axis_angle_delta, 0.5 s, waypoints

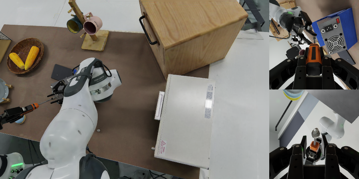R 394 2 218, -43 90 -5, -71 -37 -60, 32. L 324 60 263, 67 -51 -54, -19 59 -79, 26. Camera 254 -572 924, 31 24 -92, 20 -96 -18

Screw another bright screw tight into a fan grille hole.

right position: 0.8 -0.5 -0.5; rotation: -0.10 -0.04 -0.99 1.1
left position: -0.1 -0.1 0.9; rotation: -0.70 -0.67 0.25 1.3; gripper: 0.0
